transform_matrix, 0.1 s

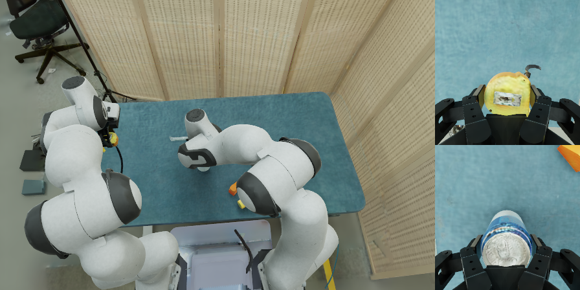R 460 66 103, -1 -2 -100, -100 -9 1, 62. L 475 437 268, 0 1 -100, -100 -6 0, 57. Camera -110 2 1204, 50 -1 -87, -2 -100 -1
right matrix: 0.085 -0.996 -0.008 0.460 -0.996 -0.085 -0.024 0.066 0.023 0.010 -1.000 0.103; gripper: 0.062
left matrix: 0.061 -0.998 -0.002 0.475 -0.998 -0.061 0.005 0.437 -0.005 0.001 -1.000 0.268; gripper: 0.057

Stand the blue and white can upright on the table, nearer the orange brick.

right matrix: 0.106 -0.994 -0.004 0.458 -0.994 -0.106 -0.004 0.061 0.003 0.004 -1.000 0.103; gripper: 0.022
left matrix: 0.058 -0.998 -0.001 0.475 -0.998 -0.058 0.005 0.437 -0.005 0.001 -1.000 0.268; gripper: 0.017
